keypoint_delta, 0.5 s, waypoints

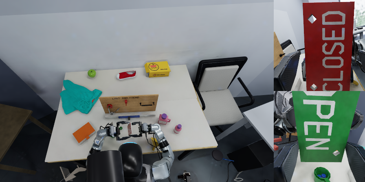R -50 972 331, -98 -16 -15, -11 -22 97, 63. L -58 936 322, 98 -19 8, 12 20 -97, 80. Camera 1177, -1 84 55, 100 1 0

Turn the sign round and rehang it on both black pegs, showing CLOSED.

R500500500499498510501502489 L502500501497498529502509474
